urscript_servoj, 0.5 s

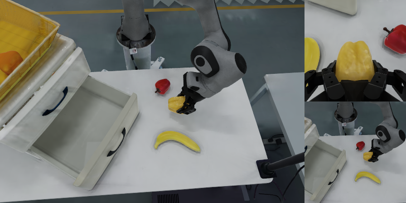R joints 25 31 1 -108 -29 120 99, 541 170 85, -5 -48 -88, -99 15 -2, 63. Camera 931 7 862, -47 5 -88, 9 100 1
servoj([0.4303, 0.5394, 0.0241, -1.8908, -0.5055, 2.0860, 1.7198])
rq_move(65)

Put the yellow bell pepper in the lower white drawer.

servoj([0.2952, 0.4356, -0.0570, -1.7921, -0.5100, 1.9217, 1.4709])
rq_move(184)
